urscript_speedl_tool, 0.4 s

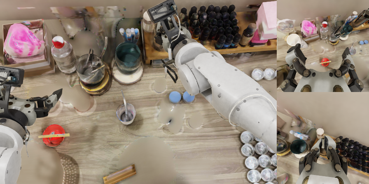R 67 865 488, -35 47 81, 89 -9 44, 6. L -252 787 269, 10 55 83, 99 -1 -12, 121. Camera 1032, 0 95 31, 100 0 0

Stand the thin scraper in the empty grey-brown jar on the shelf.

speedl(in_tool([0.000, 0.001, -0.001, 0.01, -0.01, 0.00]), a=5) # right
rq_move(211) # right
speedl(in_tool([0.000, 0.000, 0.000, 0.00, 0.00, 0.00]), a=5) # left
rq_move(0) # left
